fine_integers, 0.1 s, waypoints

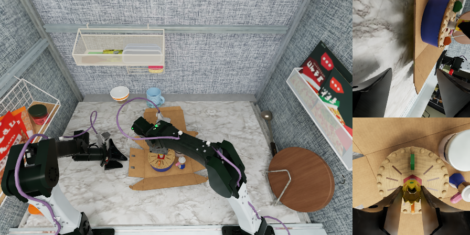R 334 38 96, 51 -9 -86, -17 -99 0, 27. L 298 222 56, 26 -83 -49, 6 -49 87, 69. Camera -76 -17 806, 65 -2 -76, -2 -100 1
33423,3798,9593,29698,-2517,8297,2712,29829,22166,5619,20753,2212,2364,6916

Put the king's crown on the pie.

32935,3685,9927,29927,-2510,8145,0,29839,22145,5642,20786,2175,2354,6888
